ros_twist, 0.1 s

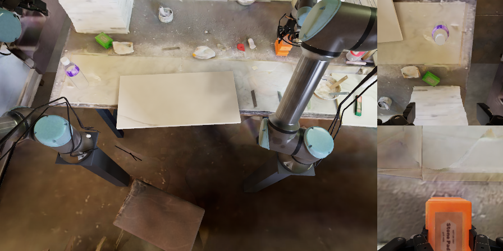R 649 -521 55, 0 0 -100, 0 100 0, 56. L 372 561 424, 48 0 -88, 0 100 0, 88. Camera -311 -25 1015, 41 1 -91, 4 -100 1

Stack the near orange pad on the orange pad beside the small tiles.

right_twist: {linear: {x: 0.000, y: -0.006, z: -0.021}, angular: {x: 0.00, y: 0.00, z: 0.00}}
right_gripper: {position: 0.016}
left_twist: {linear: {x: 0.000, y: 0.000, z: 0.000}, angular: {x: 0.00, y: 0.00, z: 0.00}}
left_gripper: {position: 0.088}
